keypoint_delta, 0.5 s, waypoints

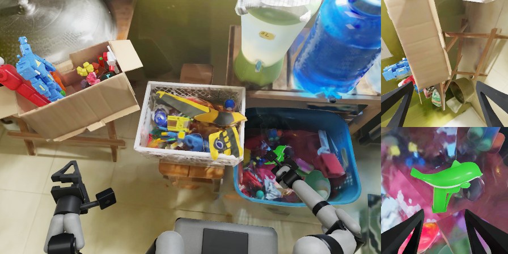R 359 1279 361, 11 88 47, 71 -40 58, 58. L -357 703 179, -18 47 87, -6 87 -48, 89. Camera 1388, -6 91 41, 100 6 0

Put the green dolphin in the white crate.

R508572524502492519497491508 L500500500501496503500504498
